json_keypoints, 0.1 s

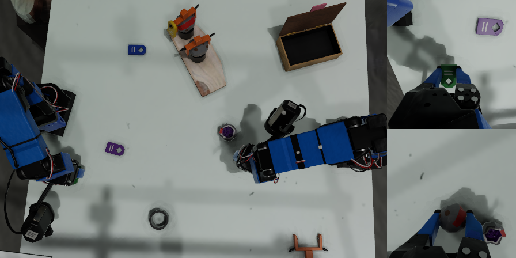R -64 -108 43, 0 -1 -100, 39 92 -1, 35. L -125 245 45, 0 1 -100, -9 -100 -1, 22. Camera -118 1 722, 16 2 -99, 12 -99 0
{"right": {"points": [-63.9, -106.6, 162.5, -75.0, -133.3, 42.9, -54.0, -82.8, 42.1]}, "left": {"points": [-125.5, 244.1, 165.4, -126.8, 223.9, 45.3, -123.1, 266.0, 45.6]}}

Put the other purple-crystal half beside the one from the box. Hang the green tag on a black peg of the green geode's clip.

{"right": {"points": [-43.7, -104.5, 168.7, -49.6, -114.3, 48.8, -39.4, -96.7, 48.6]}, "left": {"points": [-118.1, 232.2, 169.1, -124.3, 218.5, 49.6, -125.0, 238.5, 49.0]}}
